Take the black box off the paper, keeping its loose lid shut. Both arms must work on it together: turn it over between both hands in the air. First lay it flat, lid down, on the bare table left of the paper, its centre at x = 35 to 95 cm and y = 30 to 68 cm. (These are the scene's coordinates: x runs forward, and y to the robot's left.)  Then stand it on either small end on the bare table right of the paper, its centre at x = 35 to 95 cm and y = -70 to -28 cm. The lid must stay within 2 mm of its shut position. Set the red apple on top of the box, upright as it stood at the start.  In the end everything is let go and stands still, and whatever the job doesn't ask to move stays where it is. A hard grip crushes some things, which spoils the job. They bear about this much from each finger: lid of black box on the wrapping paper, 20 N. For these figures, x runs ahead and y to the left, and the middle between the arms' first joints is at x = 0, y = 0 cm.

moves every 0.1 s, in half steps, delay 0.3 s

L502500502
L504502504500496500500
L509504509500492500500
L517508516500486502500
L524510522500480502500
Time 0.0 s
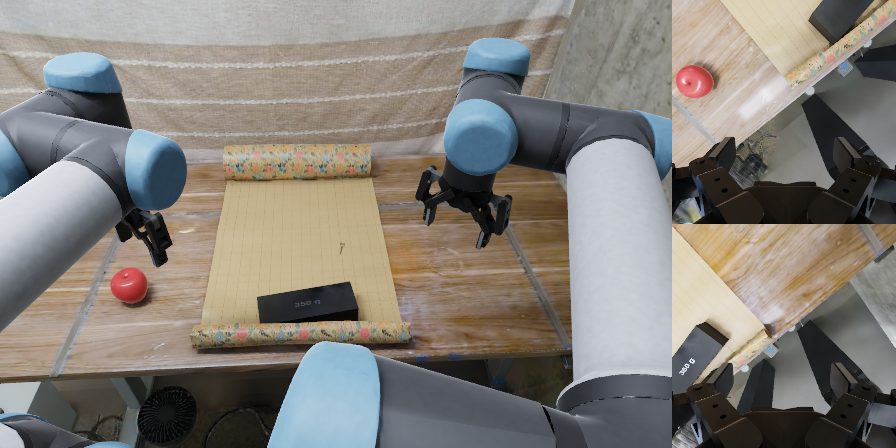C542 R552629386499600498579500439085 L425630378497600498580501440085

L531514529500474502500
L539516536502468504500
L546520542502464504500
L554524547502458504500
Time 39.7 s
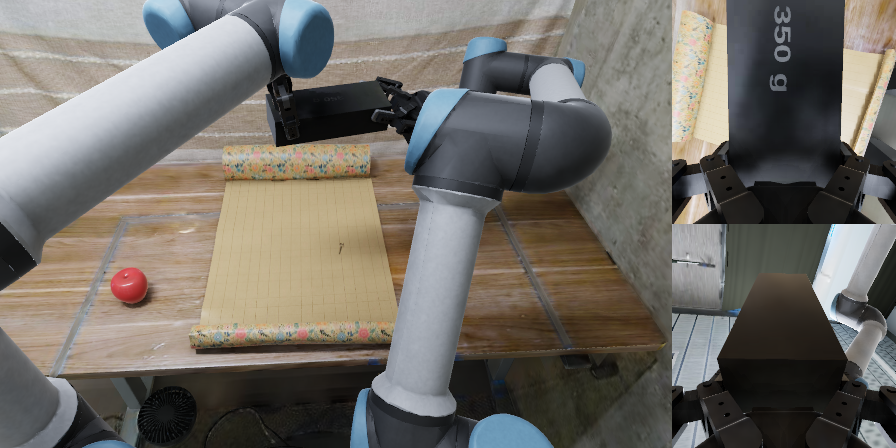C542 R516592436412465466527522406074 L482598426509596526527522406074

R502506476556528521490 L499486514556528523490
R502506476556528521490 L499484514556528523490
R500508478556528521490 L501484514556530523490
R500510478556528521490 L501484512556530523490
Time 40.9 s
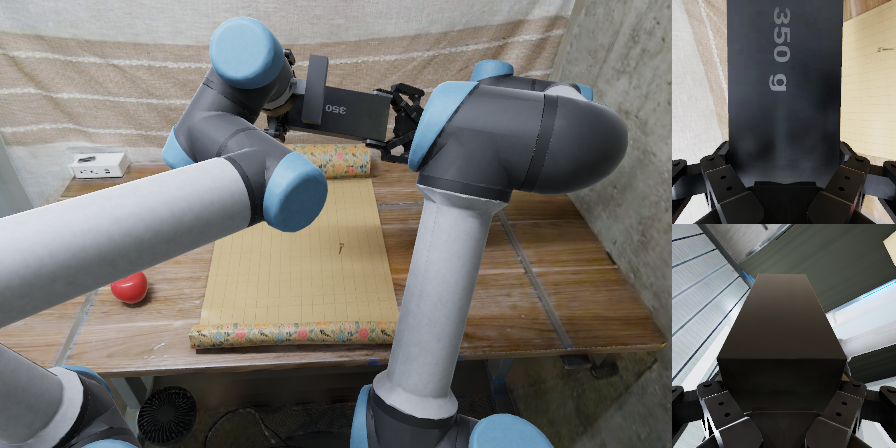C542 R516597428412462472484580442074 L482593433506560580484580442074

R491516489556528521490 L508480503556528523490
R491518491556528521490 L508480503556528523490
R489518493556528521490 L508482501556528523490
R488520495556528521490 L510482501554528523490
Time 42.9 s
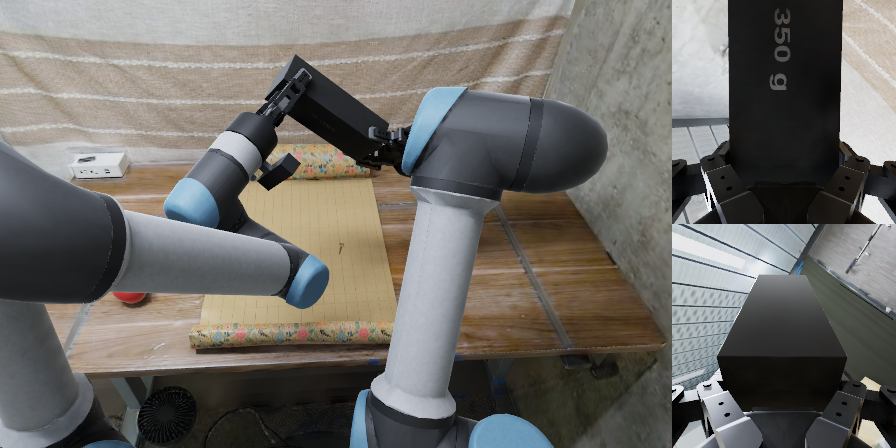C542 R511607427415454474447569550074 L486583433546475585447569549074

R493504507519510508490 L506498497519510510490
R495504508517508508490 L506498499517510508490
R495502508515508507490 L506500499515510507490
R495502508515508507490 L506500499515508507490
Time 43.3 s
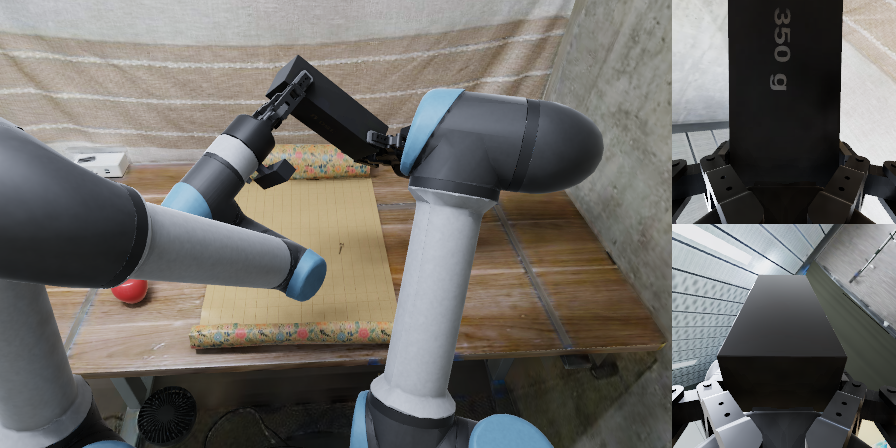C542 R511608427416453473447561559074 L487582432551469580447561559074

R495502508517508508490 L506500499517508508490
R495502508516508505490 L506498499515508507490
R495502508516508505490 L506498499517508508490
R495502508516508505490 L506498499517510508490
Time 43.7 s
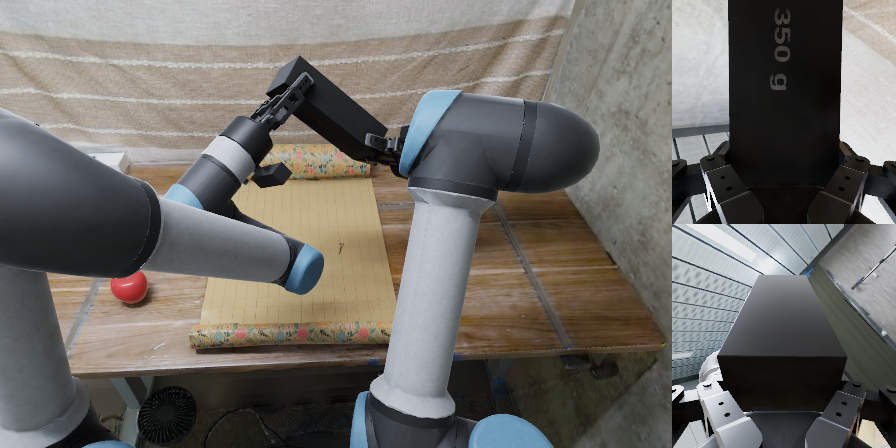C542 R510609428416452473447556564074 L487582432555465576447556564074

R495502508516508505490 L506500499515508507490
R495502508514508505490 L504500498513508507490
R495500508512506505490 L504500498512506505490
R495500506508504505490 L504500498508504505490
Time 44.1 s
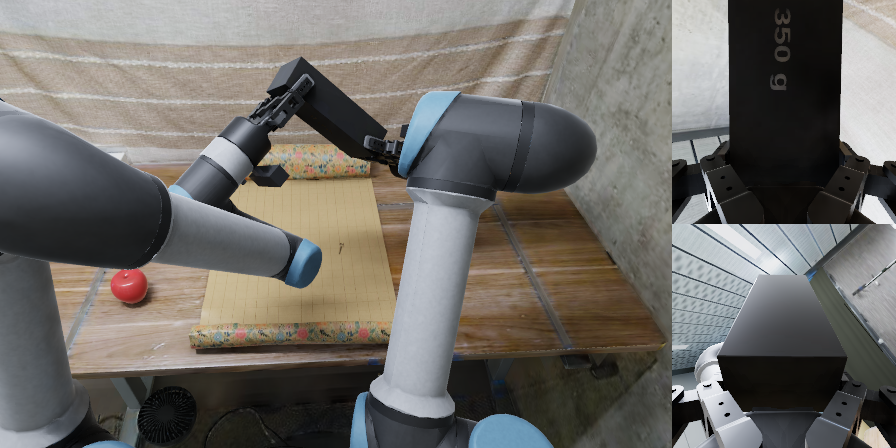C542 R510609428417452472448550570074 L488581431558461571448550569074

R497500506506504503490 L504502500506504503490
R498498504
R498498504 L504502502
hold
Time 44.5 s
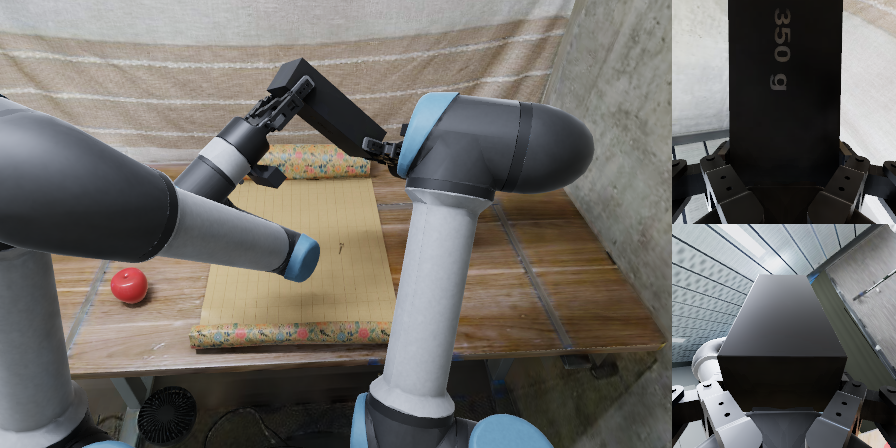C542 R509610429417452472449544574074 L488581431561459567449544574074

L502502502
L502502502
L502502502
L504502502500500502514
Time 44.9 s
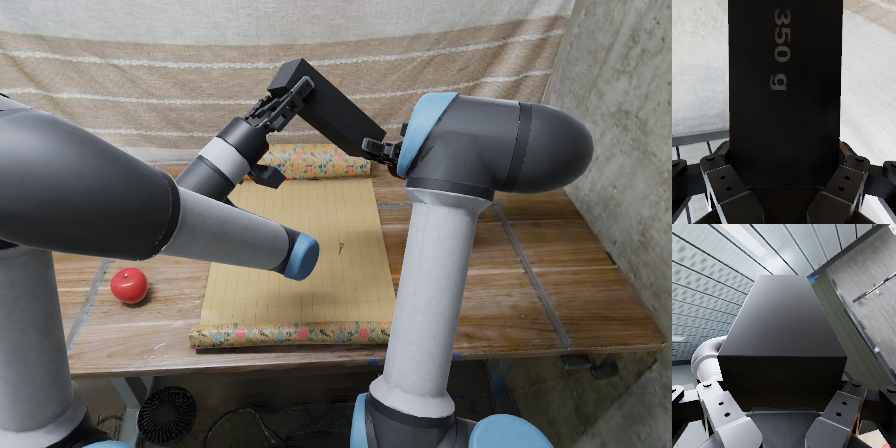C542 R509610429417452472450543575074 L488581430562458566449543575074

L504502502500500502511
L504502502498500502511
L504502502498500502511
L504502502498500500510
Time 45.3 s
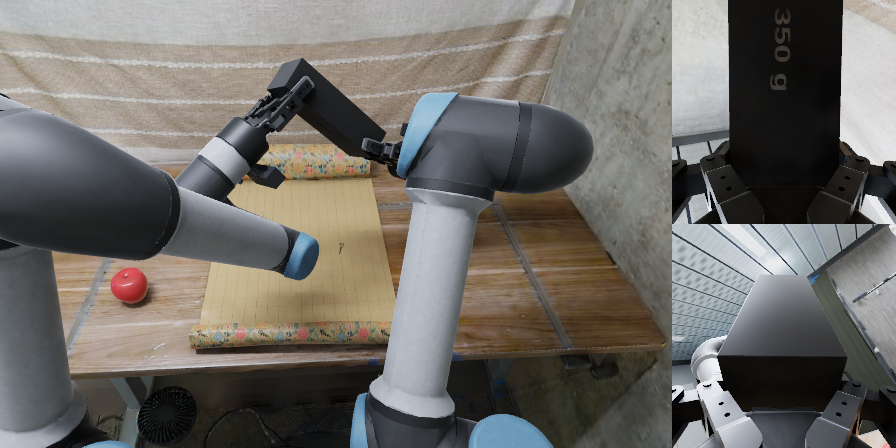C542 R509610429417452472450543575074 L488581430562458566449543575074

hold
hold
hold
hold
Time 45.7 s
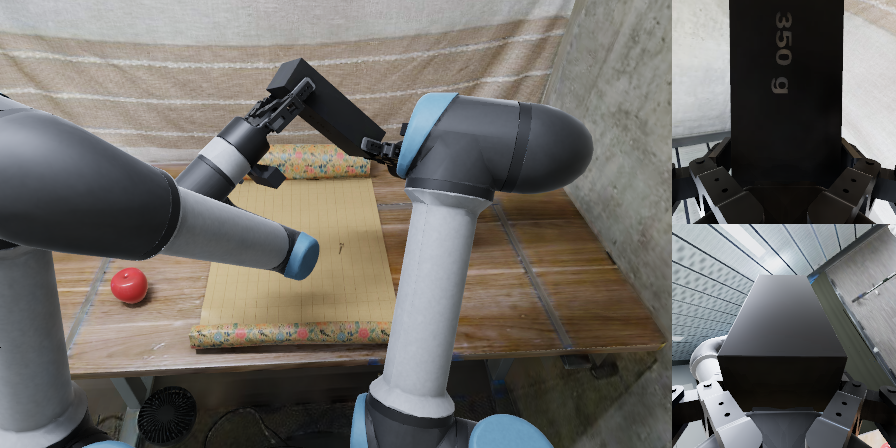C542 R509610429417452472450543575074 L488581431562459566449543575085

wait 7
L498502500
hold
L492506495
L489508491
L481514484
L476518478
L476516478
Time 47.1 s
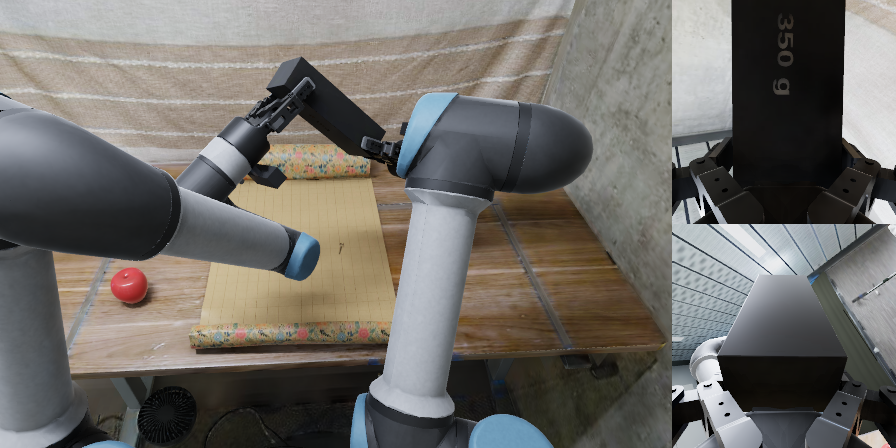C542 R509609430417452472450543575074 L488581431562458566450543575085

L474516476
L476514476
L476514476
L478514478
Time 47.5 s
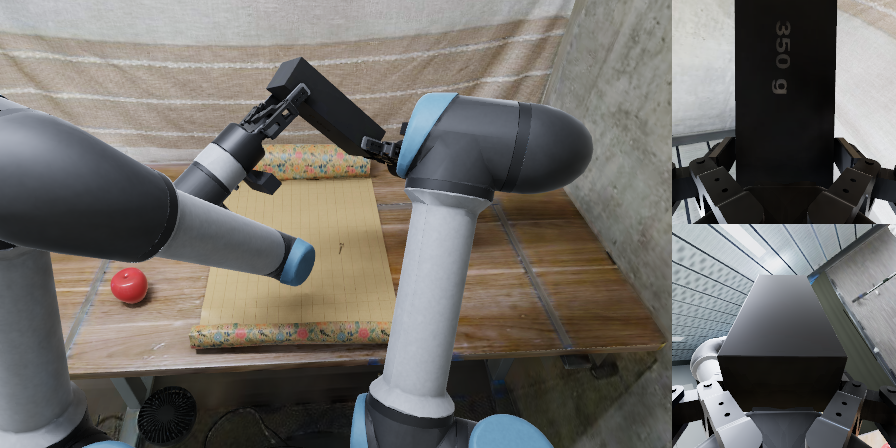C542 R509609429417452472450543575074 L486583428562458566449543575085

L482510482
L483508484
L483508484
L485508485
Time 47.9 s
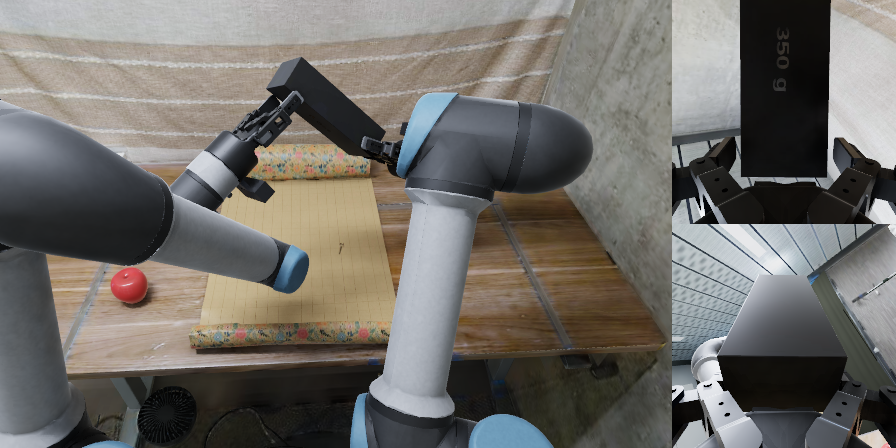C542 R509609429417452472450543575074 L483585426562459566449543575085

L485508485
L485508485
L487506487
L487506487
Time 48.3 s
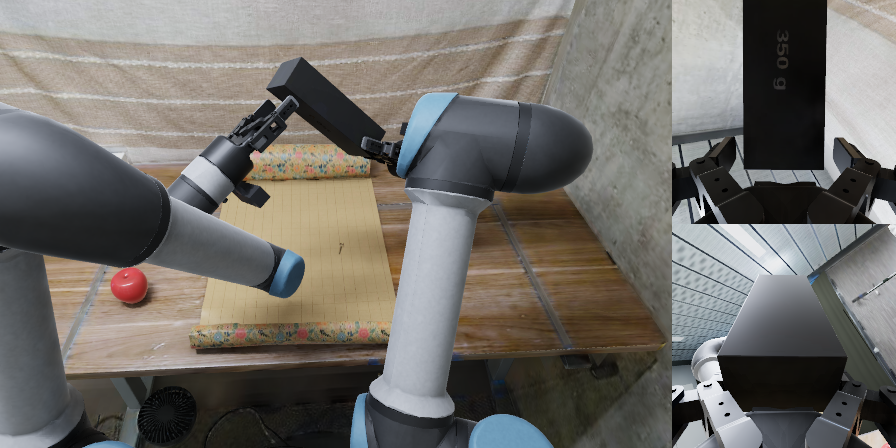C542 R509609429417452472450543575074 L482586424562459566449543575085

L489506489
L489504489
L489504491
L491504491
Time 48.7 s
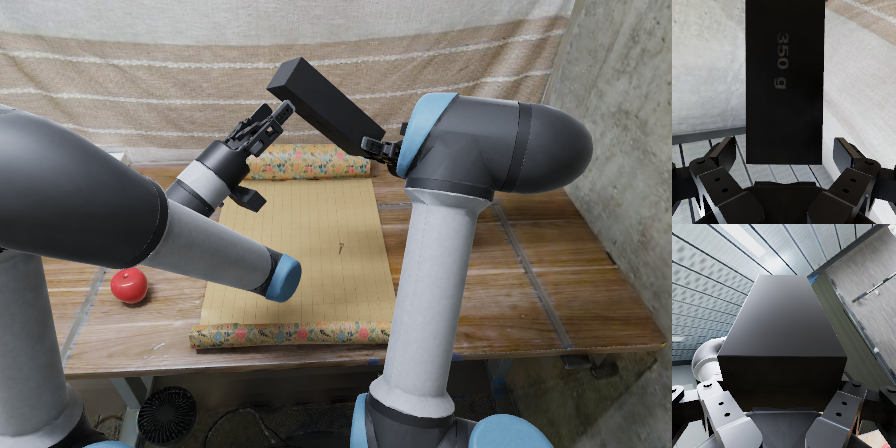C542 R509609429417452472450543575074 L480587423562459566449543575085

L491504491
L493504493
L493502493
L493502493
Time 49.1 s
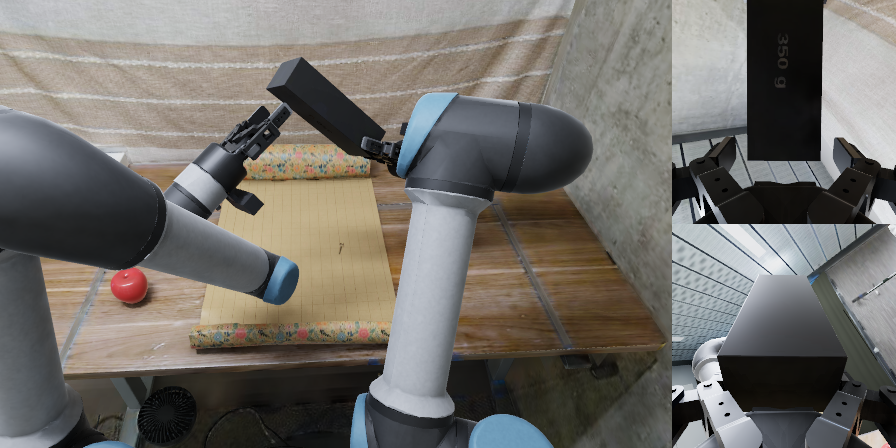C542 R509609429417452472450543575074 L479587422562459566449543575085

L493502493
L493502493
L493502493
L493502493
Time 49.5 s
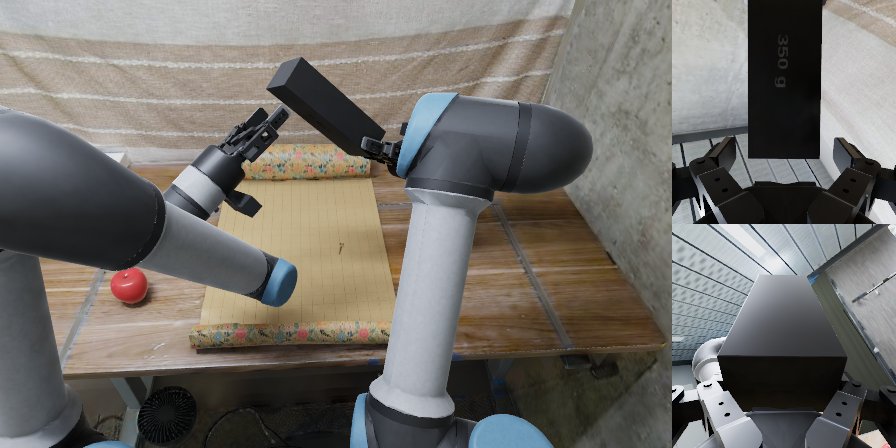C542 R509609429417452472450543575074 L479588421562459566449543575085

L493504493
L493504493
L495502493
L494502495
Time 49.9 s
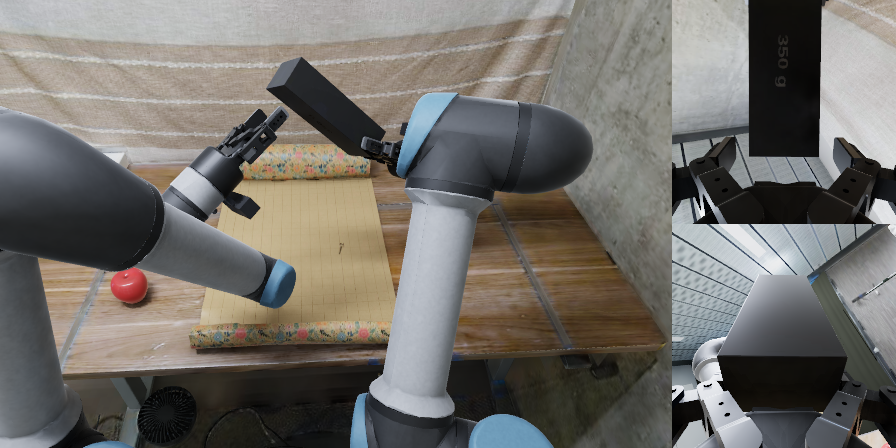C542 R509609429417452472450543575074 L478588420562459566449543575085

L496500496
L496500498
hold
hold
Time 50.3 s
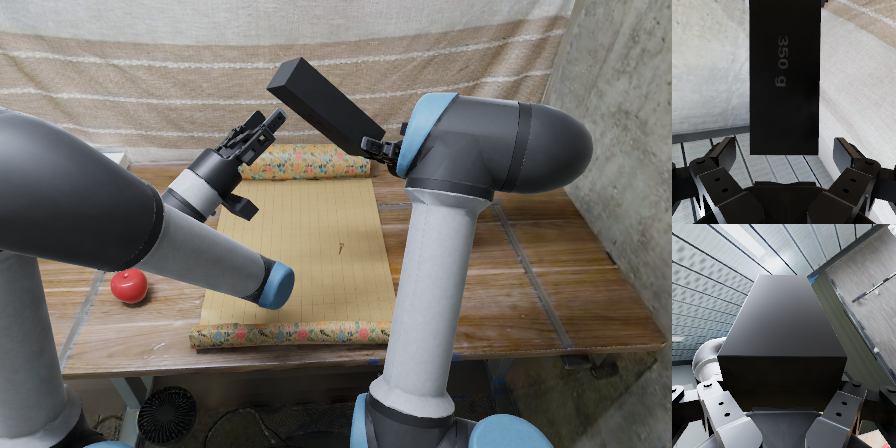C542 R509609429417452472450543575074 L477588420562459566449543575085

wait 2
L500502502
L499506510498498502500
L496512522492496503500
L493520537485494507500
L487530555479492508500
L481540571473490512500
L474550582467486513500
L465560593460484514500
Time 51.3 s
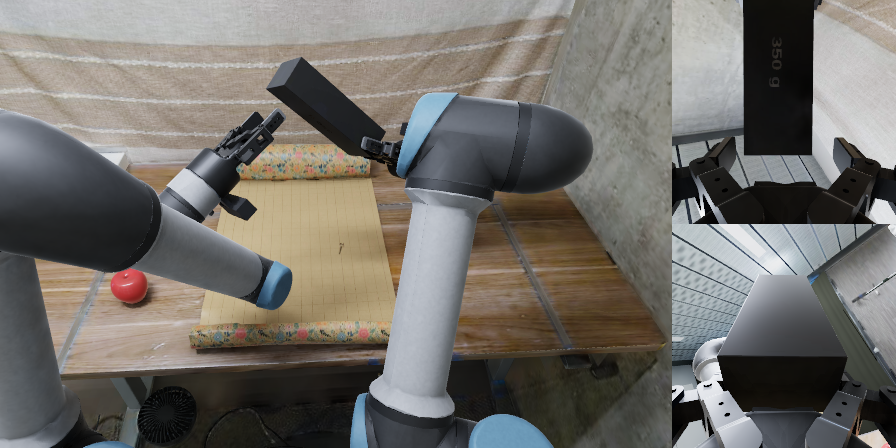C542 R509609429417452472450543575074 L477590421562461568448545573085

L456572602454480516500
L446584607448478515500
L436596611444476517500
L424608607440474517500
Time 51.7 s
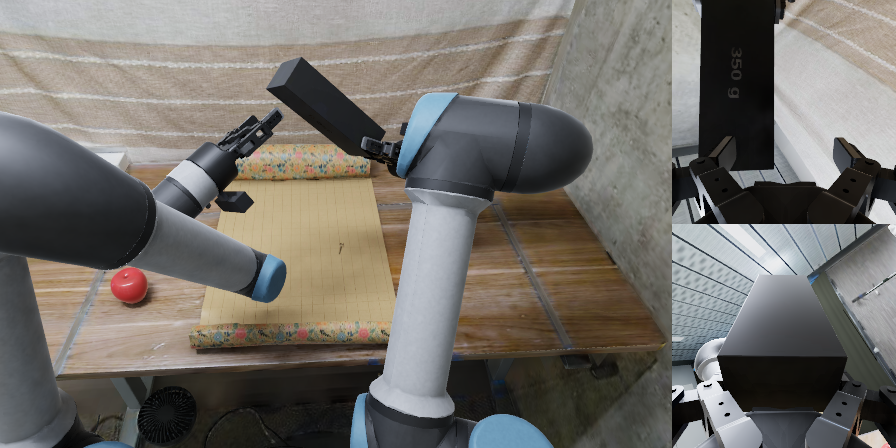C542 R509609429417452472450543575074 L474596430560474576442551563085

L412618604436472518500
L399628595432470518500
L388636586430470520500
L377644573428468519500
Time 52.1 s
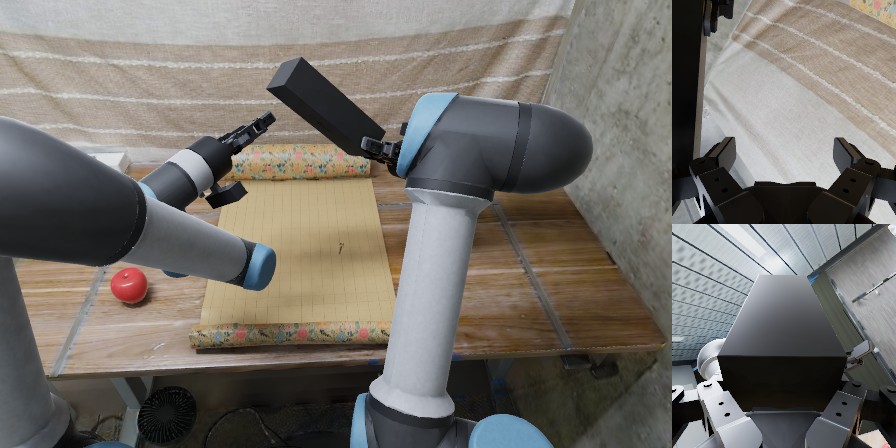C542 R509609429417452472450543575074 L466607443553497585433559544085

L366650556426468517500
L360652539424466517500
L354654519422466517500
L349652500422466515500
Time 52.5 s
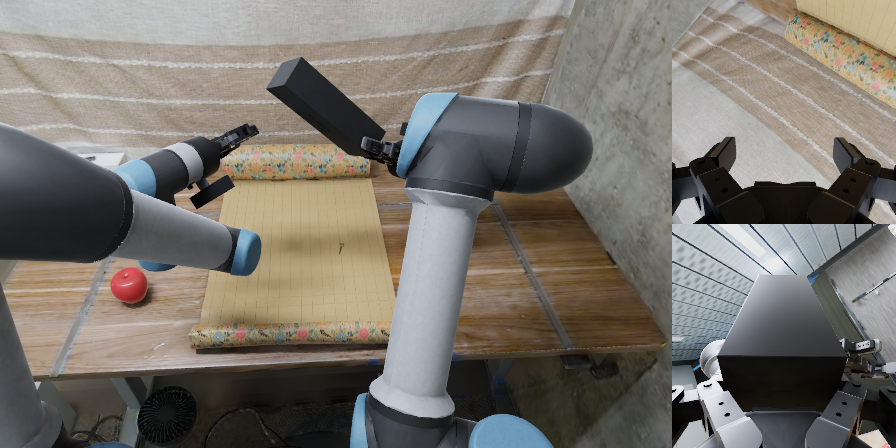C542 R509609429417452472450543575074 L455621453543522587425563521085

L347648480422466515500
L347642460422466513500
L349634442424468513500
L354624426425468511500
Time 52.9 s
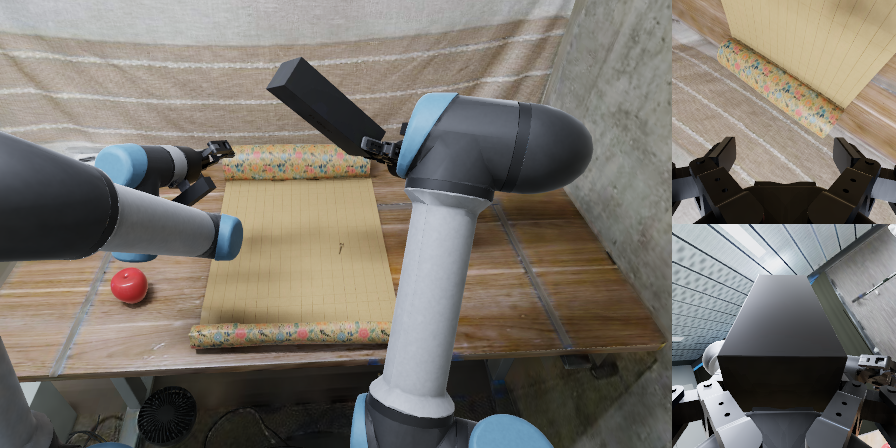C542 R509609429417452472450543575074 L438640457528552580420559490085

L359612413427470511500
L369600401429472509500
L377588394433472508500
L388576389437474506500
